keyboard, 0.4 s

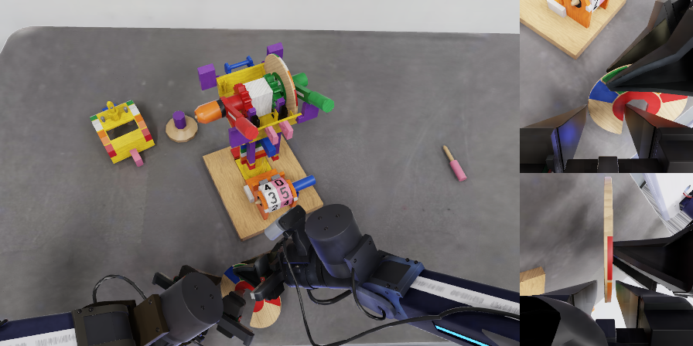R -12 601 182, -82 55 16, -51 -57 -64, 21. L -35 627 157, 45 76 47, 84 -17 -52, 40. Camera 700, 2 86 51, 100 -2 0

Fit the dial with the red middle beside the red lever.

R> x21 L> x40
